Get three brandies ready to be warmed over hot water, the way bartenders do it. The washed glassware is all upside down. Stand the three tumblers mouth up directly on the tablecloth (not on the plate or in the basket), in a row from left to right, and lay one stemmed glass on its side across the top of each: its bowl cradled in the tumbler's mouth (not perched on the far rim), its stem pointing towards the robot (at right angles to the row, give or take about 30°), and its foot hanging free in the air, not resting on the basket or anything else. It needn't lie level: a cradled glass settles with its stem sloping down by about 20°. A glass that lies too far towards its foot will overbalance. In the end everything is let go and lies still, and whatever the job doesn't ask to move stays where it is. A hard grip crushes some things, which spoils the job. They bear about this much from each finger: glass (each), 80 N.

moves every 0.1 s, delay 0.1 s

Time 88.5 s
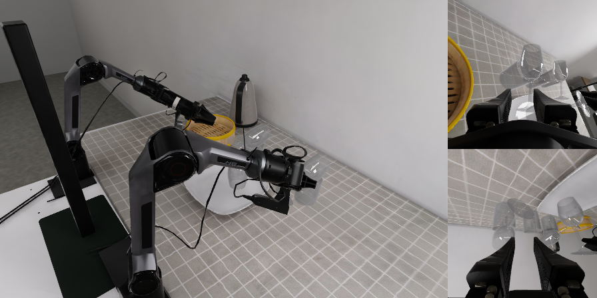C533 R545629418521565573406494532032 L491628502589540477516427434031

R485492498490490477505 L492497505
R485492498489490476500 L496501501
R485492498489489476500 L497502500
R485493498489489477500 L497502500
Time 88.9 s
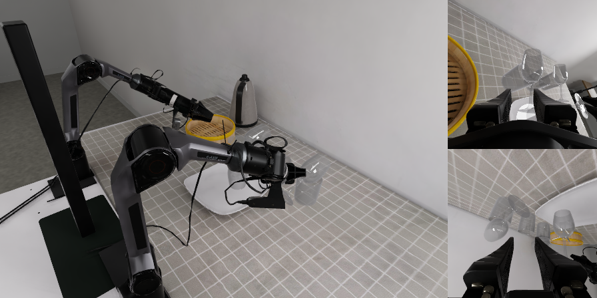C533 R539627418527568569404518519036 L490626504590539479517427434031

R485493498489488477500 L497502500
R485493499490488477500 L497501500
R485493499490488476500
R485493499490488476500
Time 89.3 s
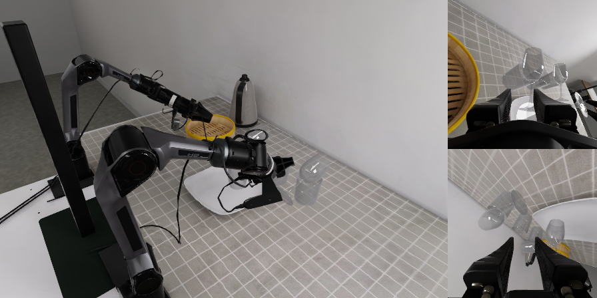C533 R533625418532568565409541502036 L489627504589539479517426435031

R485493499490488476500
R486494500490487477500
R486494500491487477500
R486494500491487477505
